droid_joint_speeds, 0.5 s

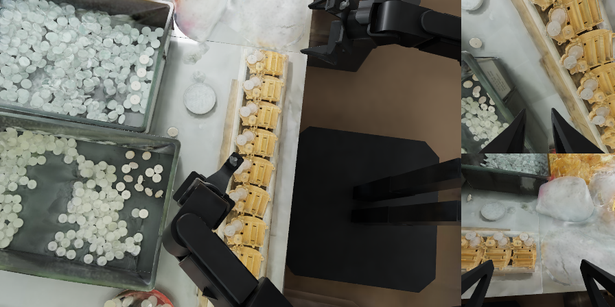R joints 28 13 -11 -128 -8 0 45, 399 -301 187, 83 -11 -55, -4 -99 14, 99. L joints 54 -22 -59 72 26 -78 -57, 576 89 158, 8 -18 -98, -86 48 -16, 28. Torso joints 0. Base. Camera 515 139 931, 3 -18 -98, -99 -14 0

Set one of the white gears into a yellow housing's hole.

[0.00, 0.00, 0.00, 0.00, 0.00, 0.00, 0.00, 0.01, 0.00, 0.00, 0.00, 0.00, 0.00, 0.00, 0.00, 0.71, 0.000, 0.048, -0.001, 0.000]
